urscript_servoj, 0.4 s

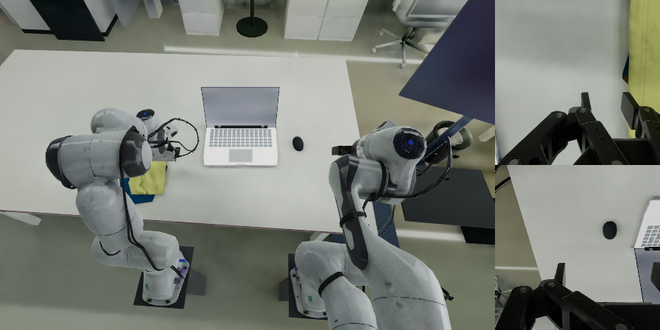R joints -4 -62 -7 -159 -4 126 -9, 352 -364 404, 48 -2 -88, -1 100 -3, 88. L joints -2 13 10 -141 -7 154 9, 481 384 62, 2 -2 -100, -7 100 -2, 38. Camera -126 -42 1129, 49 3 -87, 7 -100 0
servoj([-0.0649, -1.0844, -0.1173, -2.7837, -0.0627, 2.2061, -0.1561]) # right
rq_move(0) # right
servoj([-0.0281, 0.2262, 0.1782, -2.4547, -0.1218, 2.6934, 0.1606]) # left
rq_move(146) # left

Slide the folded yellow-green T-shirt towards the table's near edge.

servoj([0.0022, 0.3094, 0.2127, -2.3679, -0.1257, 2.6712, 0.1000]) # left
rq_move(145) # left
